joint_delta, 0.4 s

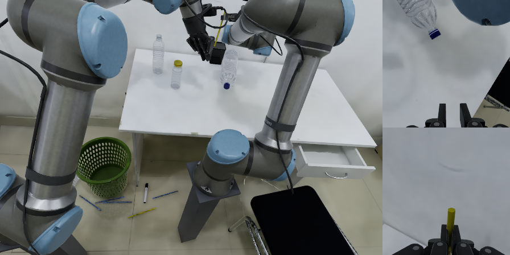R joints -113 -118 -100 3 130 -10, 691 -552 994, 85 34 -41, 27 -94 -21, 7. L joints -129 -125 -61 -80 62 18, 418 -370 961, -25 -41 -88, -79 -43 43, 19. Camera -332 0 1478, 58 -29 -76, -28 -95 15

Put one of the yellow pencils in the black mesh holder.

R510436562575469468494 L500500500500500500499
